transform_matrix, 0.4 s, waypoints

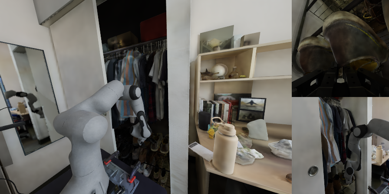R 616 -19 -155, 63 -40 -67, 55 83 3, 7. Camera -133 -413 494, 84 52 -17, 52 -85 -7
matrix: -0.547 0.554 0.628 0.616 0.389 0.832 -0.395 -0.019 -0.742 0.028 -0.670 -0.155; gripper: 0.007

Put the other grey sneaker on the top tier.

matrix: -0.546 0.555 0.628 0.615 0.389 0.832 -0.396 -0.020 -0.742 0.028 -0.670 -0.155; gripper: 0.025
